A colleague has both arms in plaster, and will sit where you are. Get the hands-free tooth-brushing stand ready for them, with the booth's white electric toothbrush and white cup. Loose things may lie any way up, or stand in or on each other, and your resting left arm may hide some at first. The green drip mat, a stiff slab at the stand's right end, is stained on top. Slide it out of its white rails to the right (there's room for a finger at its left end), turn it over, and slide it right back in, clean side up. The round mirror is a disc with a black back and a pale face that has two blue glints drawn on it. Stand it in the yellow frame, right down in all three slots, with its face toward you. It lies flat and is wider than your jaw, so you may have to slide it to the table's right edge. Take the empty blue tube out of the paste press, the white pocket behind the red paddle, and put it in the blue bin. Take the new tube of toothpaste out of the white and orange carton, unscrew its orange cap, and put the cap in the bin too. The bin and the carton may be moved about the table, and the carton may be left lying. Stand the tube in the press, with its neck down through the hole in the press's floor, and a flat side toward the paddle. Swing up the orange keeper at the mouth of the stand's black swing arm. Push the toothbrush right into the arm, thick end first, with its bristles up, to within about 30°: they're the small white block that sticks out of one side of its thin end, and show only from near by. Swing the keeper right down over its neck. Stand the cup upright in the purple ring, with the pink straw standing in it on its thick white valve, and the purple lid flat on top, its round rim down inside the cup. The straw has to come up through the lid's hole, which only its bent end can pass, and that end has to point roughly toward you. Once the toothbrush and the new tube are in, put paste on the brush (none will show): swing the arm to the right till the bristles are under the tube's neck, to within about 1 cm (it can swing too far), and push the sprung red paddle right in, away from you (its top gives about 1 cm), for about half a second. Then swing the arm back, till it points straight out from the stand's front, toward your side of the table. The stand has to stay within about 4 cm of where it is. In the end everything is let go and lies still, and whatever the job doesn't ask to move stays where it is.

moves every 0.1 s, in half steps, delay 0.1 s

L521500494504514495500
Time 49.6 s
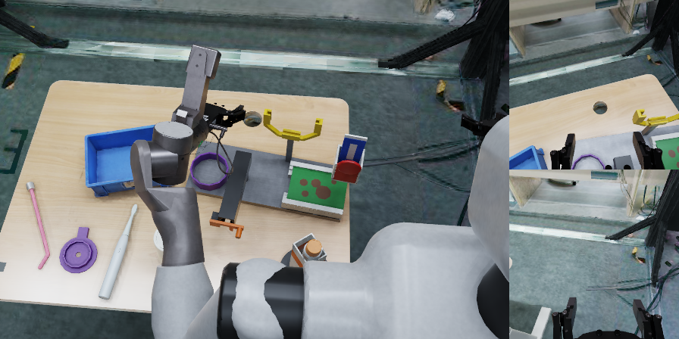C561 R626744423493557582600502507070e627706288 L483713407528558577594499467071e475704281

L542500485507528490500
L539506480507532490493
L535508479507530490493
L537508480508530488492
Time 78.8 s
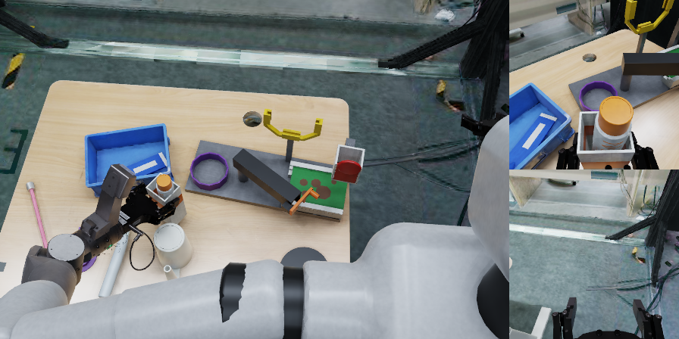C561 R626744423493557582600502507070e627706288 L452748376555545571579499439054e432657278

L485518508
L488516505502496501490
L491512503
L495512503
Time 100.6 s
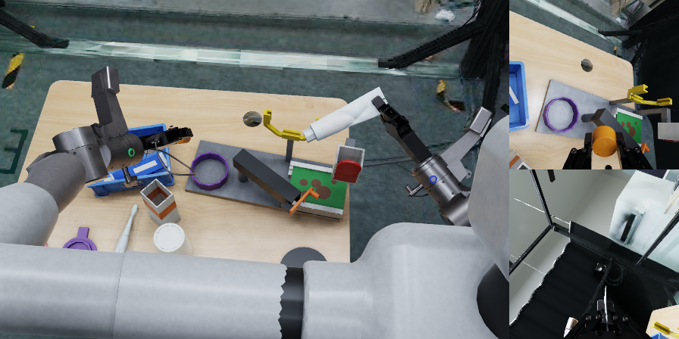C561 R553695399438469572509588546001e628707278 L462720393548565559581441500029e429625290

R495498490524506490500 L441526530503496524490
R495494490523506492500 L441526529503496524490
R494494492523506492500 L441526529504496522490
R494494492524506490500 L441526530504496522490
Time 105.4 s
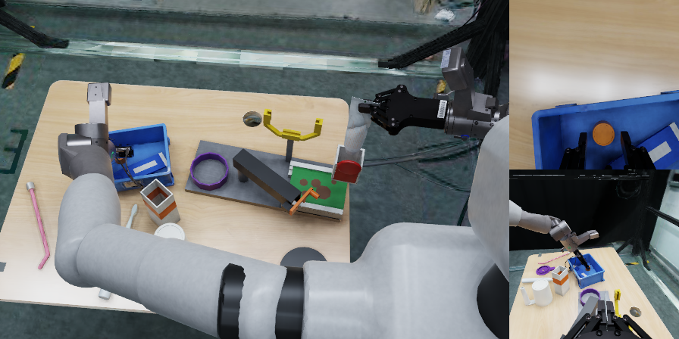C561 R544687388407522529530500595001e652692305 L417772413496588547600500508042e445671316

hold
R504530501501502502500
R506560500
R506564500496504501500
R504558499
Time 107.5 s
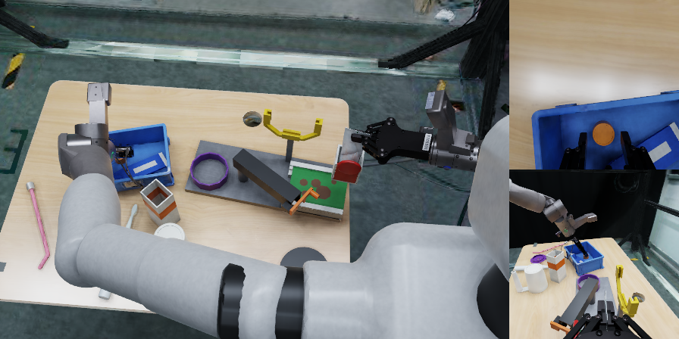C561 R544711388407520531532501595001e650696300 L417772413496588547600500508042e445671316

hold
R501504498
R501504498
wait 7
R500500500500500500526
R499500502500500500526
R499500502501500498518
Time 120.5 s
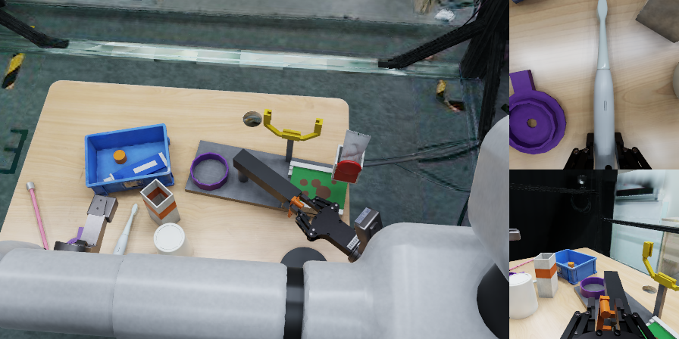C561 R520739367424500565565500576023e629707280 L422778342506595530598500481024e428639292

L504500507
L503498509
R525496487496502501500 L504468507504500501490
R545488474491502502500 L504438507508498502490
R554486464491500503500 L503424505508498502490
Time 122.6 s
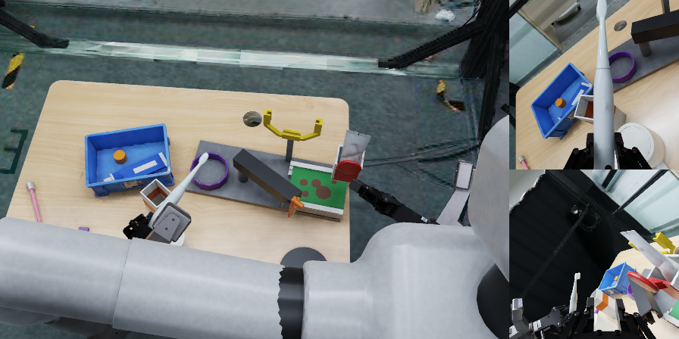C561 R545716365420498560532583546027e649699266 L453735355511555583578547459024e430622294

R516486503478498531500 L557466534521528515490
R518488503478500531500 L559464539523528513490
R516486501478498531500 L559462540523530513490
R516488501478498531500 L558464538523530513490
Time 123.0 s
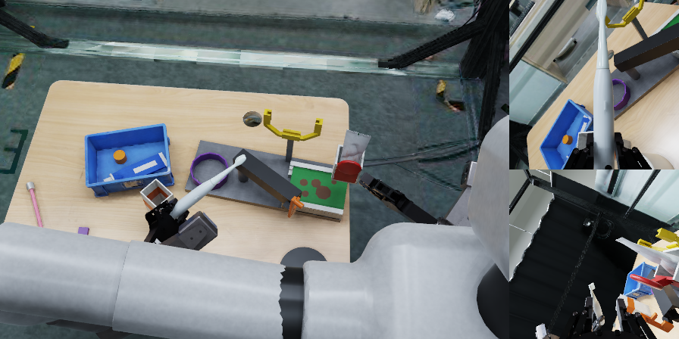C561 R549712366421488560510594532029e648699264 L464729360523545586562561451024e430624293

R516486503480500532500 L555462539525528516490
R516488503480498532505 L557464540523528515490
R516488503478498531505 L558462542523528515490
R510494501487500517500 L558460544525528516490
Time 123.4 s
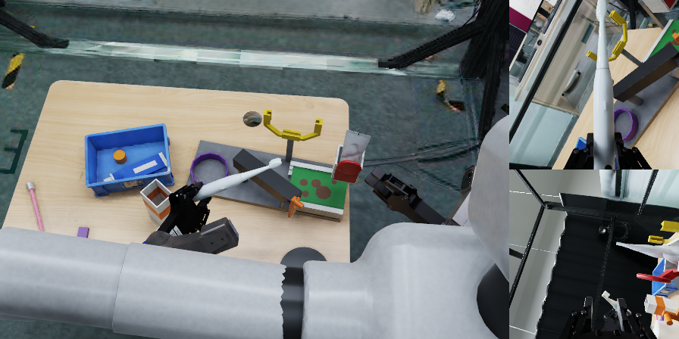C561 R552709366424479561487598518032e647700262 L476723366537536586543575450024e429626293

L558460544525530516490
L556462544523530515490
L555460546524528518490
L557458546524526518490
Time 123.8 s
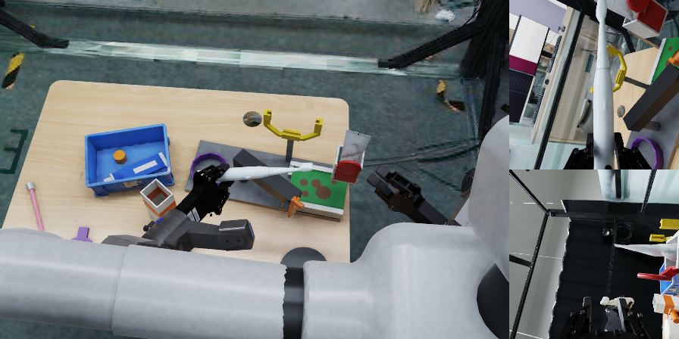C561 R553709366425478562483598514034e646700261 L488717372552529580522586454024e429628293

L557458548524526518490
L534470533516516509490
L533470535516516509490
L549468540520524516490
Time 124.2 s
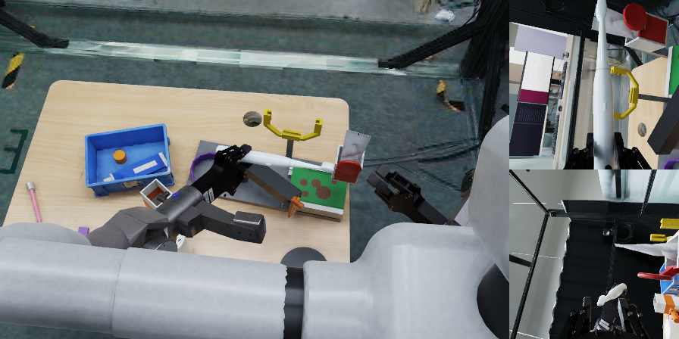C561 R553709366425478562483598514034e646700261 L496712378560526576508592462024e429631292

L533468535516514509490
L533466535516514509490
L547466539520522516490
L535466537516514511490
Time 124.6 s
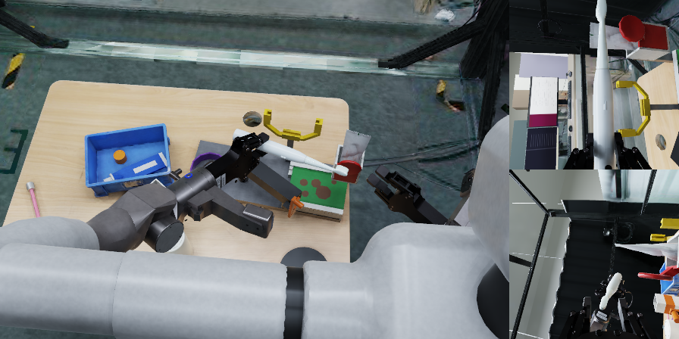C561 R553708366425478562483597514034e646700261 L505709384569526568492596472024e429635293

L529468536514512508490
L536470534517516511490
L535466537517516511490
L520476525511508505490
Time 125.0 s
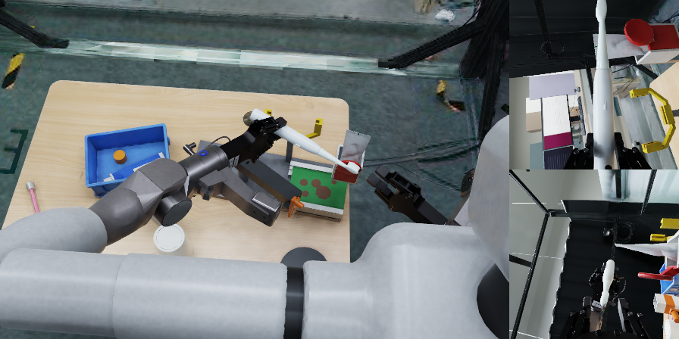C561 R553708366425478562483597514034e646700261 L512705389573525563482597482024e429640293

L516478524509506505490
L518482522508508507490
L518476524511508505490
L513478520509506505490
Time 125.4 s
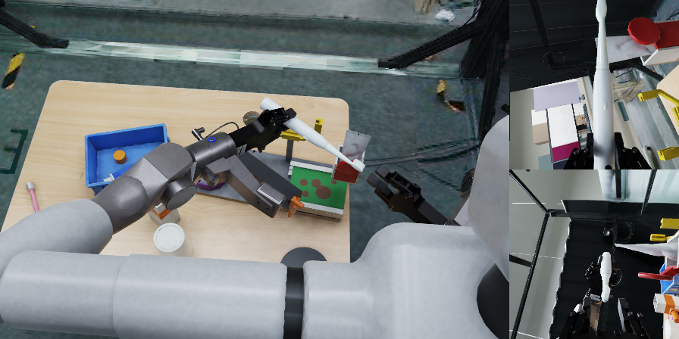C561 R553708366425478562483597514034e646700261 L516703392576526559475596489024e429644295

L511482518507504504490
L512482516508504502490
L512484514508504502490
L510484515507504504490
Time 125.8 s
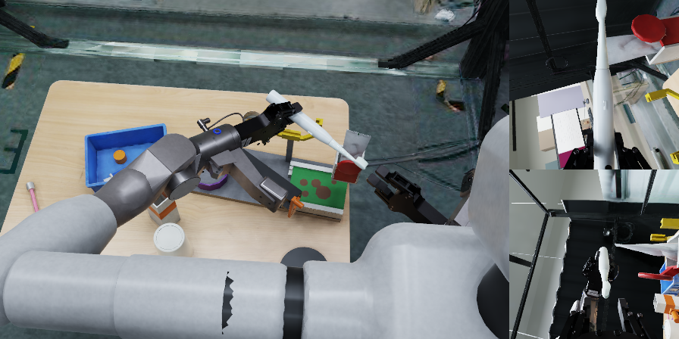C561 R553708366425478562483597514034e646700261 L519701394577526558473596493024e430647296

L508484515505504504490
L503486511
L500488508
L500490506
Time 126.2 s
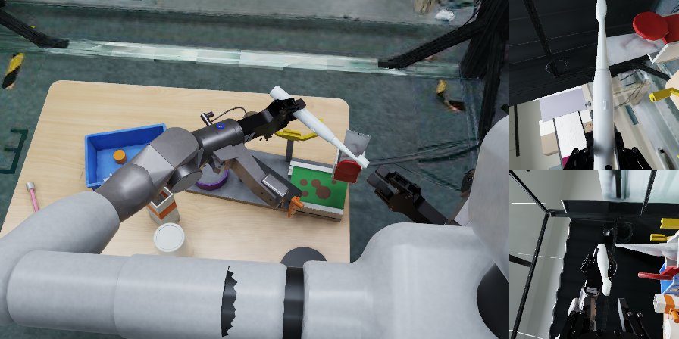C561 R553708366425478562483597514034e646700261 L520700396578527556470595495024e430648296

L500490506
L500490506
L500490506
L500490506
L501494504
L499496502
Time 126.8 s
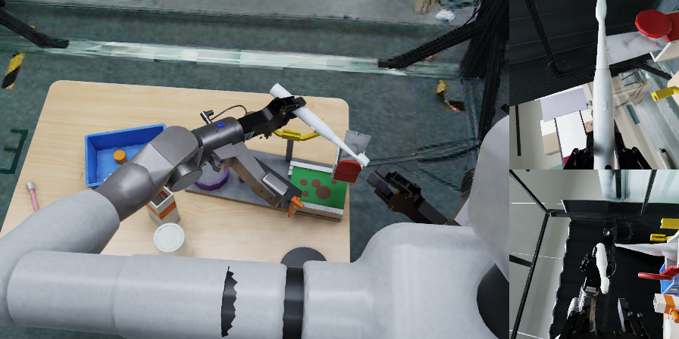C561 R553708366425478562483597514034e646700261 L520699396578527556470595496024e430649297

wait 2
R488496513494498505500
R478494525491496508500
R477492529493496508500
R484496518494498505500
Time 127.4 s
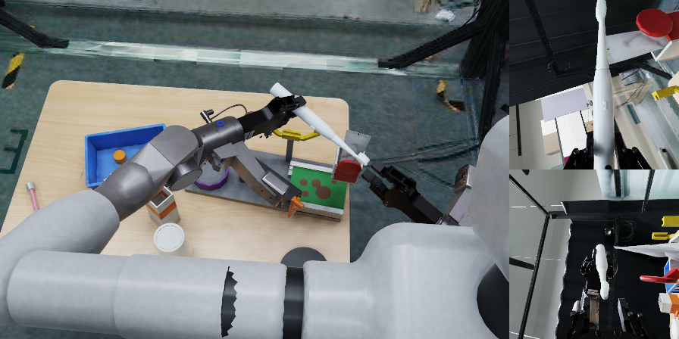C561 R550708369424477561478597509034e644701263 L520699396578526556470595497024e430649297

R486496512
R486496511
R486494512
R486498511
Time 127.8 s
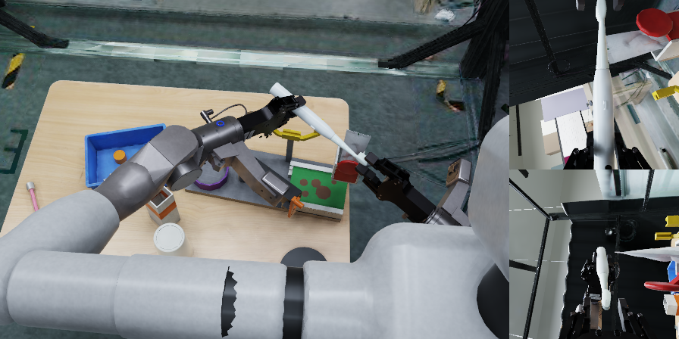C561 R548706372425477562477597508034e642703265 L520699396578526556470595497024e430648297

R489498509
R489500509
R489500509
R492500506500500500466
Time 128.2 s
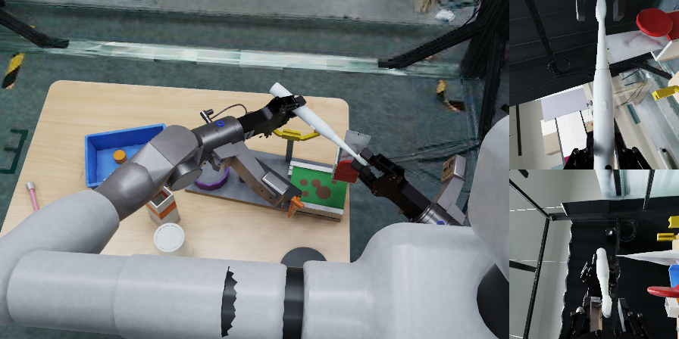C561 R546706373425477562477597507034e640703267 L520699396578526556470595497024e430648297

R497502503500500500466
R499502502501500498479
R499502502501500498490
R499502502501500498490
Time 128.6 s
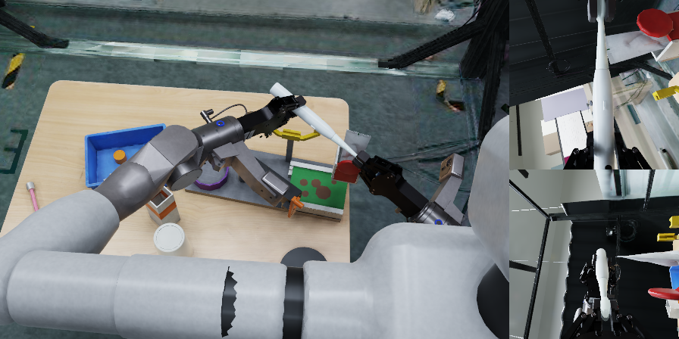C561 R545706374425477561477597507011e639704268 L520699396578526556470595497024e430648297

R499502502501500498490
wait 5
L500502500500500500520
L500502500500500500520
L500500500500500500516
L500500500
hold
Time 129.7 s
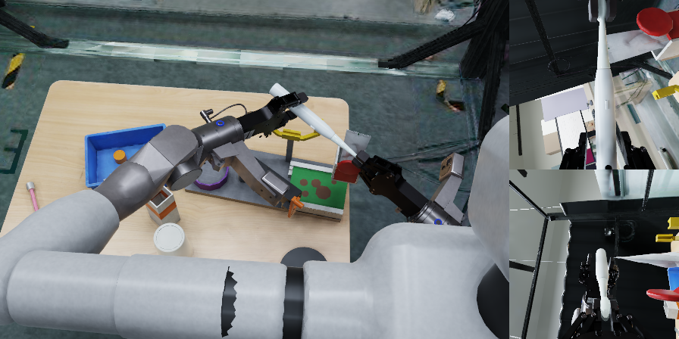C561 R545706374424478562478597507011e639704268 L520699396578526557470595497042e430648297

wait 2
L478508483496506501500
L454514464489512503500
L454518472490508505500
R524504482506504500490 L478536489486510506500
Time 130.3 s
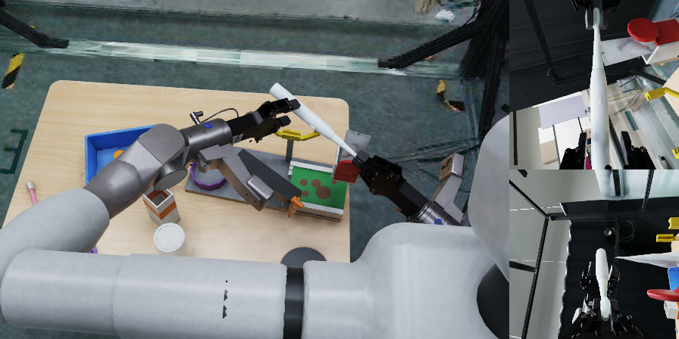C561 R545706374424478562478597508011e640703267 L515699392581529551469595495042e429645296

R548510464515508500490 L495554494479518506500
R548520464511508499490 L499542504484516506500
R537518475518514497490 L499546510483516508500
R534510483528520496490 L502560507477522508500
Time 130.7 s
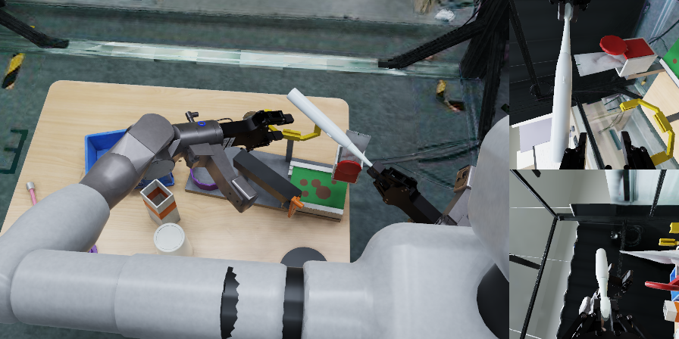C561 R553707369428471563478596519011e643702263 L514709390584539536463592486042e431652299

R531512486530520498490 L504564507474522509500
R529512486530520498490 L504566507473520513500
R529512488530522496490 L504566501470512518500
R531512488530522496490 L502560499468508522500
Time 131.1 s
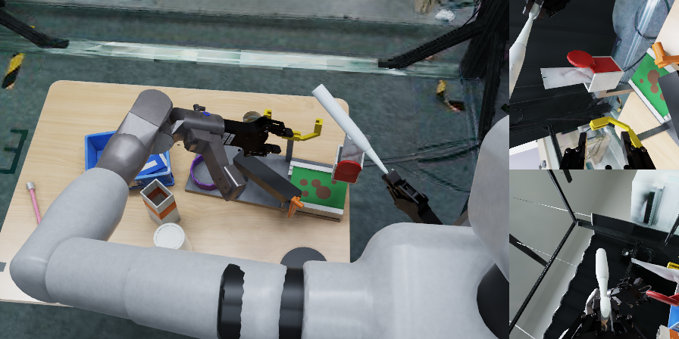C561 R558707366436458564483590541011e640702261 L514721390585550517454586477042e437663307

R529516486529520494490 L502552492472504525500
R525520485528520490490 L502548492473498527500
R522526483528518483490 L501540488474494530506
R518532482527516479490 L501534484476492531506
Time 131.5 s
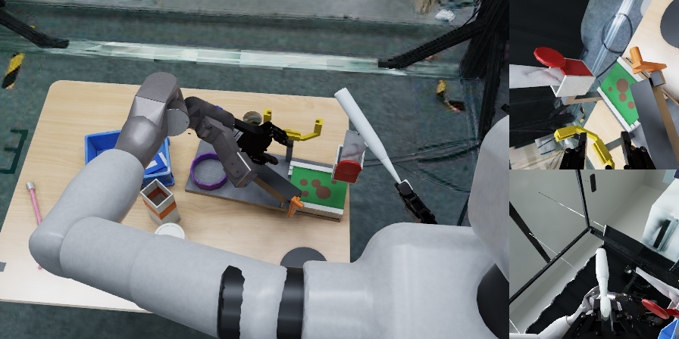C561 R565710362443446562497576565011e636703261 L513733390573569502438567458043e441664316

R516538480524516474490 L501526484479490529505
R513540479523514471490 L501524482481488530500
R509544478519512470490 L503522482481488530500
R506548479518512468490 L504520480481486530500
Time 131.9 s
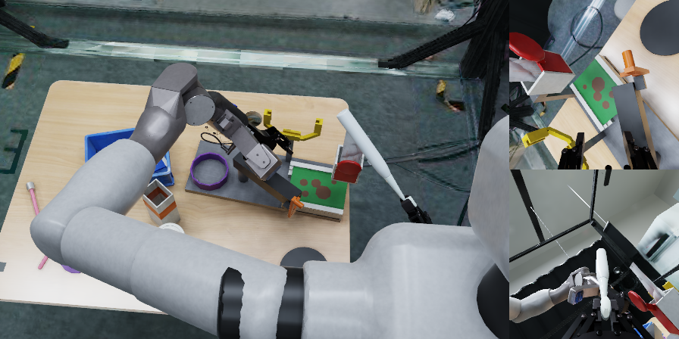C561 R567717357439446557518561577011e635704261 L512738388556583497431545443048e441662319

R503548476517510465490 L503518482483486530505
R503550476513510464490 L503516482483486530505
R503554476510510465490 L505518483481486530505e520488537
R502554473508510465490e528490491 L503520482481486530500e524484545
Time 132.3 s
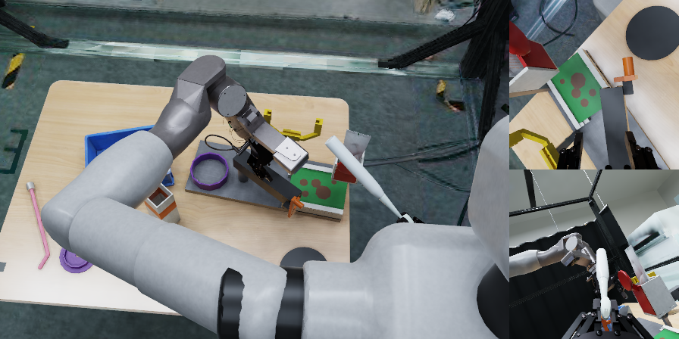C561 R567727352430455556537544582011e637703260 L512741385537593491431521430053e444662324

R499554475507510462490e525488487 L498538485483488528500
R495552469507506462490 L500556487486490525500
R496550472506508464490 L499566489492496514500
R499550475506508464490 L500564492e518502518
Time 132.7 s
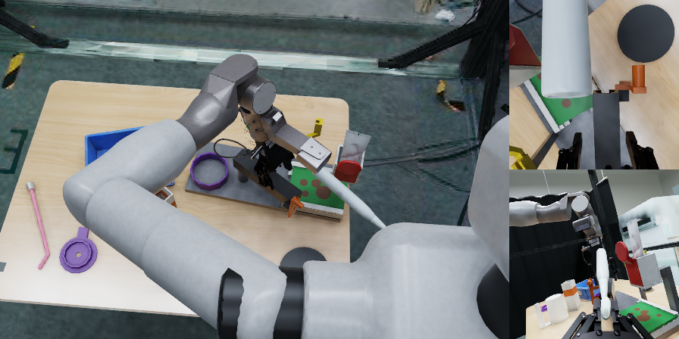C561 R566737347424470558550529581011e640701258 L512747384522597485436502424054e449662330

R500528485504506480490 L495542488e507490512
R501524488503506482490 L492516491
R498530487503506476490 L497504497
R496530484502506478490e477494464 L497506495
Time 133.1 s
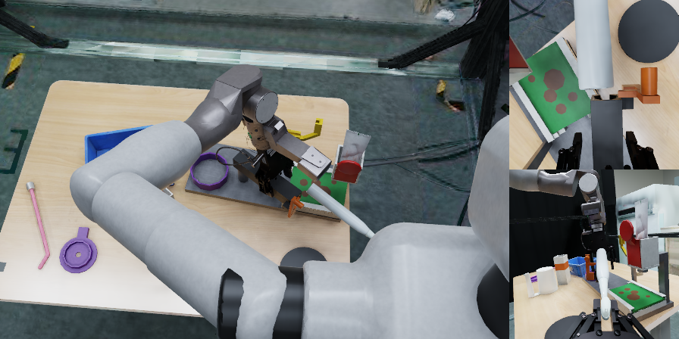C561 R565746343421485560559513580011e640700253 L512754384520597484436501423054e451661333

R500514492501504490490e478498475 L498506493e502482509
R503510497500506492490 L498506493e501478511
R500514494501504488490 L494502498
R498514493501504490490 L496502499
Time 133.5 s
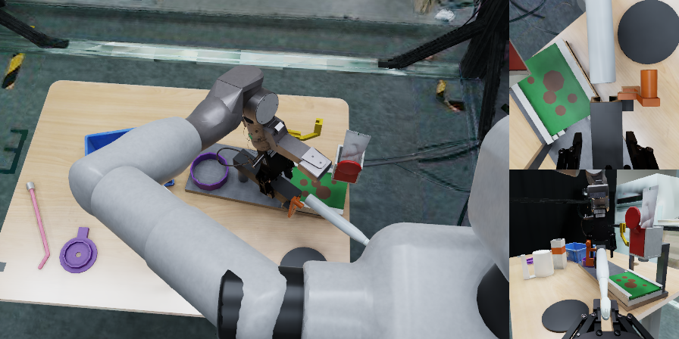C561 R565750341421493561561505579011e637699248 L512755383520597484435501424054e451659334

R499512496500504492490 L497504497
R501512496500504492490 L497504495
R502512494502504492490 L497504495e502482509
R500510494503504490490 L497504497e501480511
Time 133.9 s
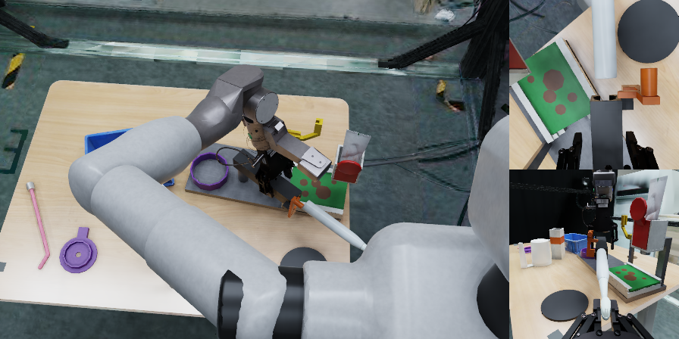C561 R564753340422498563563500578011e635698246 L512755383521596484436501424054e451658334

R501508498500502494490 L494502498
R502500501 L497502497499500502476
L499502496498500501476
L499502496498500499484
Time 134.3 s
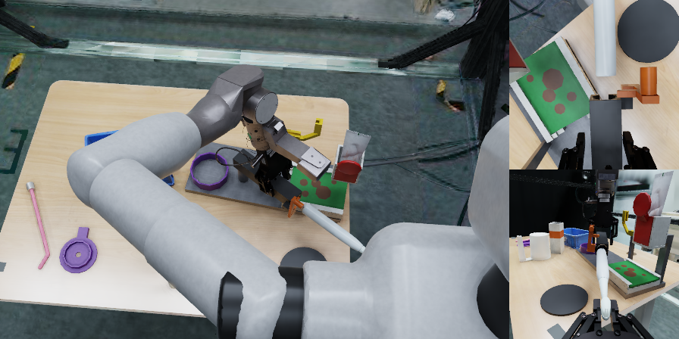C561 R564754339422501563563497578011e634698245 L512755383520597484436500423041e451656335

hold
hold
hold
L501502498500500500506
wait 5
R499502504502500499490
R499502510505498497490
R498504514507498498490
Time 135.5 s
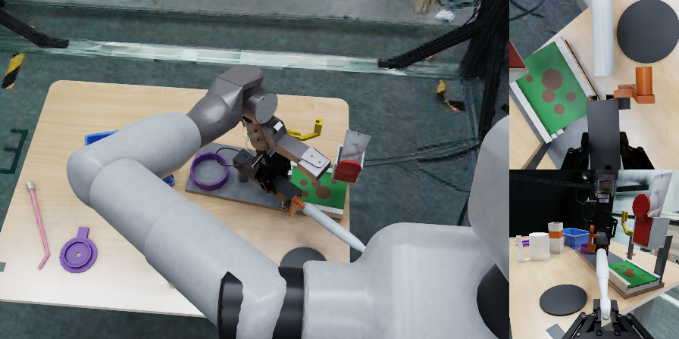C561 R564754339423501563563496577011e634698245 L512755383520597483436500423036e451656335

R497502516507496498490
R489502516
R481500515
R477500514
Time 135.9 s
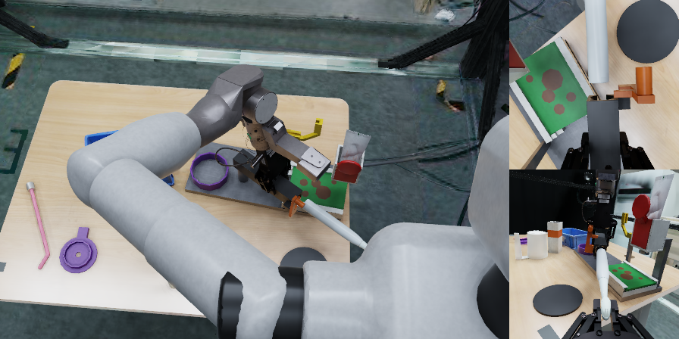C561 R563754342422500562562493578011e634700248 L512755383520597483436500423036e451656335

R476500516
R476500518
R476500518
R462498528
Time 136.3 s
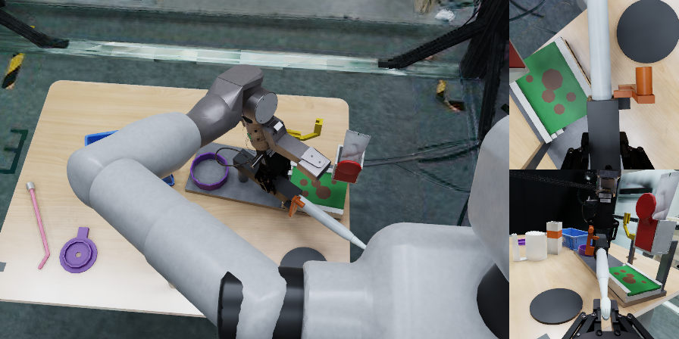C561 R560755345422500562562493578011e631701250 L512755383520597483436500423036e451656335

R448498541
R440496549
R440496549
R440496549
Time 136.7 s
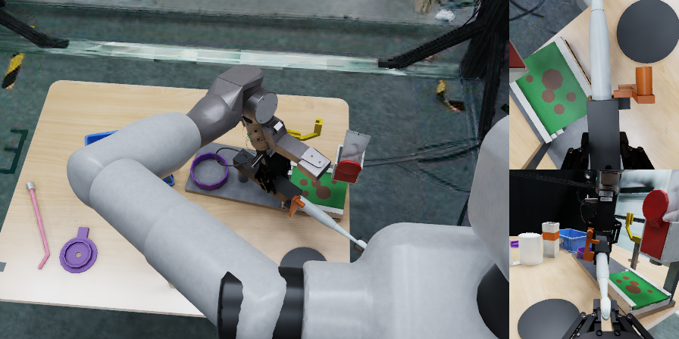C561 R551755352422500562562493578011e626704255 L512755383520597483436500423036e451656335

R438492546 L501502496
R457494531 L502502494
R468496524e499506533 L504502495
R470498524e503506532 L504502495
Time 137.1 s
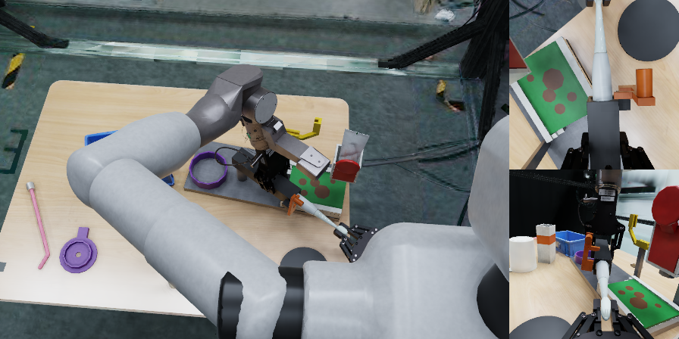C561 R541755360422500562562493578011e619706262 L511755384520597484436500423036e451656335

R471498521 L502502494
R476498518 L502502494
R478498512 L504502495
R485498508 L504502495
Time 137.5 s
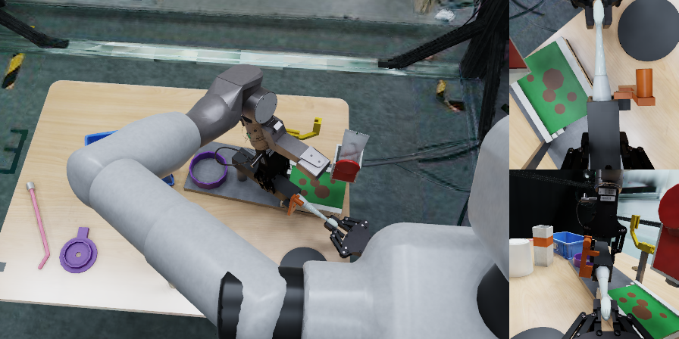C561 R537755364422500562562493578011e618707267 L511755384520597484436500423036e451656335

R487498509e511502520 L502502494
R485498510e514502523 L502502494
R488498505 L504502495
R490500505 L504502495
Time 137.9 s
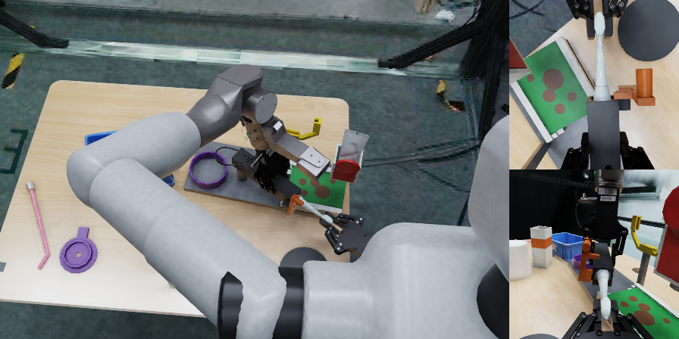C561 R535755366422500562562493578011e619708270 L511755384520597484436500423036e451656335

R488500507 L502502494
R488498507 L502502494
R491498503e509500511 L504502495
R496500501e512500510 L504502495
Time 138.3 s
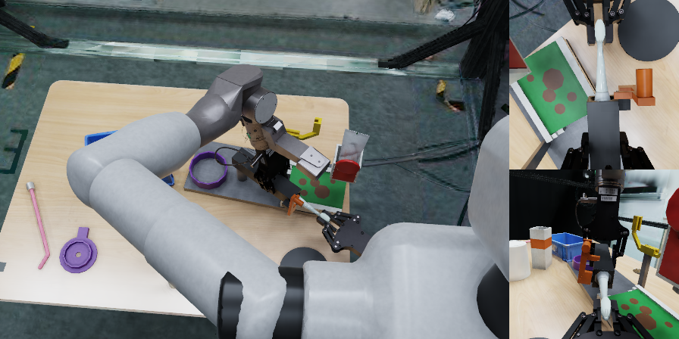C561 R533755367422500562562493578011e618708271 L511755384520597484436500423036e451656335

L502502494
L502502494
L504502495
L504502495
L502502494
L502502494
L504502495
L504502495
L502502494
L502502494
L504502495
R500500500500500500514 L504502495
R500500500500500500514 L502502494
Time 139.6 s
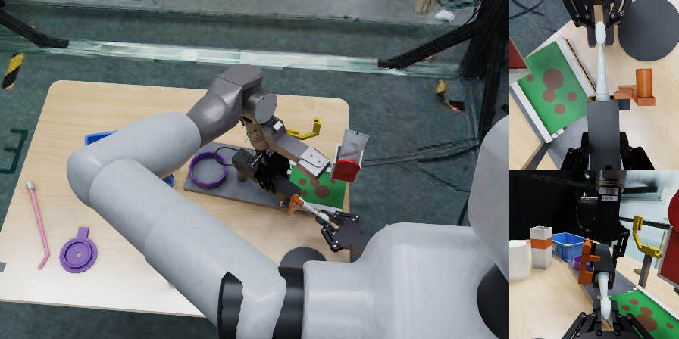C561 R533755367421499562562493578011e620708273 L511755384520597484436500423036e451656335

R500500500500500500511 L502502494
L504502495
L504502495
L502502494
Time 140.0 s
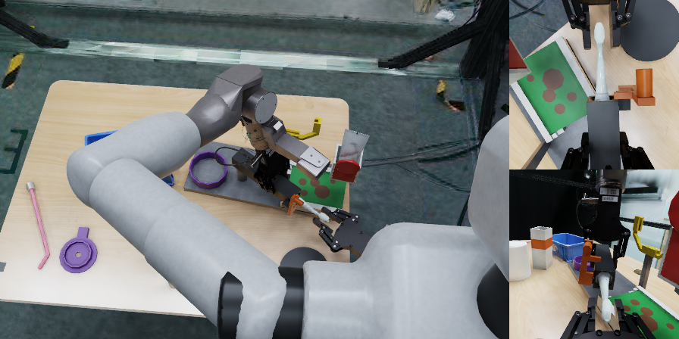C561 R533755367421499562562493578023e620708272 L511755384520597484436500423036e451656335

L502502494
R494466498 L504502495
R490434497 L504502495
R472424483502502499500 L502502494
R456438472 L502502494
R458462481502500501500 L504502495
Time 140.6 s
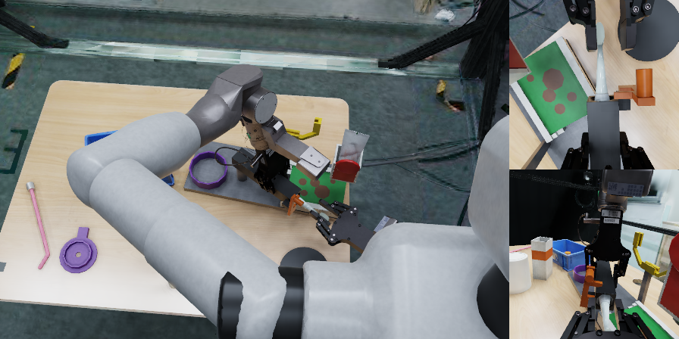C561 R529744366422501562562491578023e622707267 L511755384520597484436500423036e451656335

R471482500e499502512 L504502495
R481496509e504504520 L502502494
R483498508 L502502494
R488498507 L504502495
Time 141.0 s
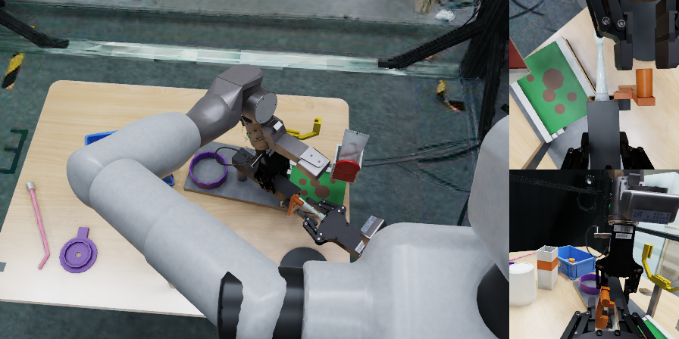C561 R523740365422500562562491578023e621707267 L511755384520597484436500423036e451656335

R489498507 L504502495
R489498509 L502502494
R489500509e504502520 L502502494
R491500508e510502522 L504502495
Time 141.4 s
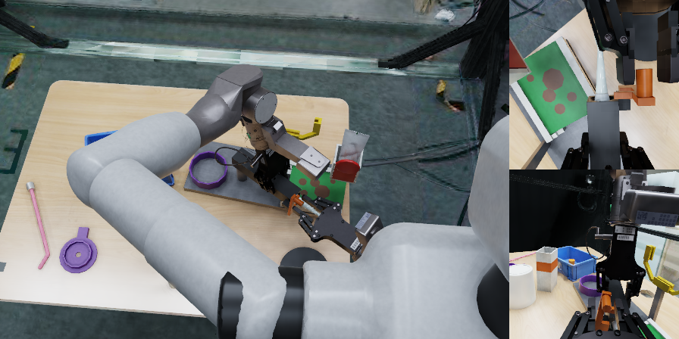C561 R521739367422500563562491578023e619708269 L511755384520597484436500423036e451656335

R495502503501500498476 L504502495
R500504500501500498476 L502502494
R501502498501500498488 L502502494
R500502500500500500490 L504502495
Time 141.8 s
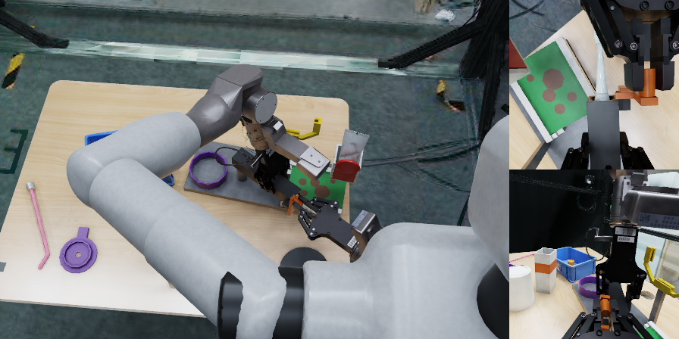C561 R520739367422500563562491578011e620708271 L511755384520597484436500423036e451656335

R500502500500500500490 L504502495
R500502500498500499490 L502502494
L502502494
L504502495
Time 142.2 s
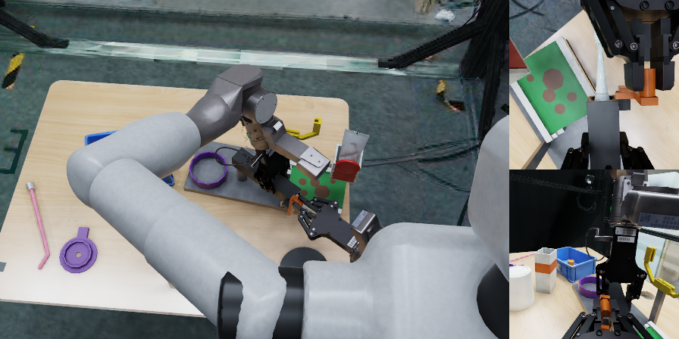C561 R520739367422500563562491578011e620708271 L511755384520597484436500423036e451656335

L504502495
L502502494
L502502494
L504502495
L504502495
L502502494
L502502494
L504502495
L504502495
L502502494
L502502494
R507502506487500509490 L504502495
R511502512475500520490 L504502495
R512504514472500523490 L502502494
